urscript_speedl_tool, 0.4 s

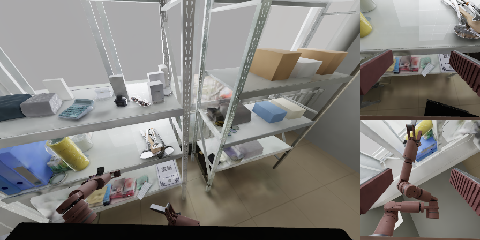R -118 584 146, -96 3 29, -13 85 -52, 81. L -399 660 370, -17 70 70, 97 1 23, 81. Base. Camera 811, 0 61 79, 100 0 0

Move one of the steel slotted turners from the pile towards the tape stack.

speedl(in_tool([0.000, 0.000, 0.000, 0.00, 0.00, 0.00]), a=5) # right
rq_move(0) # right
speedl(in_tool([0.000, 0.000, 0.000, 0.00, 0.00, 0.00]), a=5) # left
rq_move(1) # left
set_base([0.045, -0.021, -0.029])
